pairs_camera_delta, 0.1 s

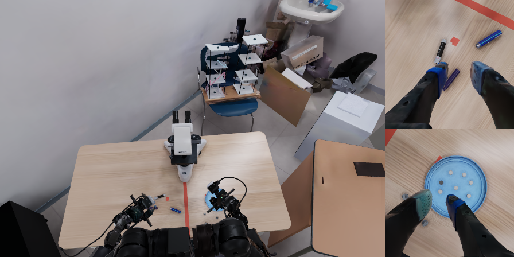R 111 346 1165, -26 13 96, 78 -56 29, 19. L -193 365 1120, 48 -7 87, 63 72 -29, 24. Camera 1285, -2 -56 -83

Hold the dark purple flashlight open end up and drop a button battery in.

R: position x=-5 y=+6 z=+21 rotation rx=-8.6 ry=+4.6 rz=-2.3 grip=+1 | L: position x=-9 y=+7 z=+17 rotation rx=-3.6 ry=-3.6 rz=+9.0 grip=+1
